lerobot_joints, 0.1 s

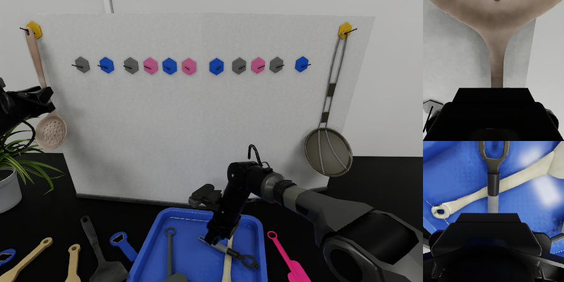R joints 27 127 -106 12 63 -33, 422 -50 61, 14 21 -97, -81 58 1, 39. L joints 22 129 -125 67 -36 -70, 624 426 411, 94 -20 28, 20 98 3, 26. Camera 1 -12 549, 90 -4 -43, -5 -100 0
{"right_j1.pos": 26.7, "right_j2.pos": 127.3, "right_j3.pos": -105.5, "right_j4.pos": 12.2, "right_j5.pos": 63.4, "right_j6.pos": -33.1, "right_grip.pos": 45, "left_j1.pos": 22.3, "left_j2.pos": 128.8, "left_j3.pos": -124.8, "left_j4.pos": 67.2, "left_j5.pos": -35.8, "left_j6.pos": -70.4, "left_grip.pos": 30}

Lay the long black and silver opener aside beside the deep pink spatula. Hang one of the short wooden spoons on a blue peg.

{"right_j1.pos": 26.7, "right_j2.pos": 127.3, "right_j3.pos": -105.5, "right_j4.pos": 12.2, "right_j5.pos": 63.4, "right_j6.pos": -33.1, "right_grip.pos": 46, "left_j1.pos": 22.0, "left_j2.pos": 129.3, "left_j3.pos": -125.1, "left_j4.pos": 65.9, "left_j5.pos": -33.7, "left_j6.pos": -70.9, "left_grip.pos": 32}
